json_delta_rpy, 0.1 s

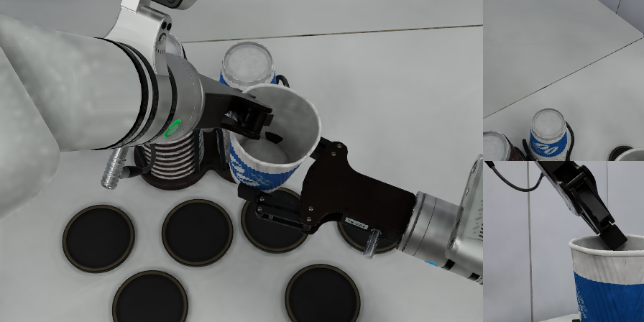R 386 10 250, 47 88 0, 88 -47 1, 58. L 406 34 331, 47 -38 -80, -57 -82 4, 4. Camera 110 57 782, 47 -4 -88, -8 -100 0

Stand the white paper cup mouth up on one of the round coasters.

{"right": {"rotation": {"roll": -0.1, "pitch": -0.3, "yaw": -0.1}, "grip": 1.00}, "left": {"position": {"x": 0.2, "y": 0.1, "z": 0.6}, "grip": 0.00}}
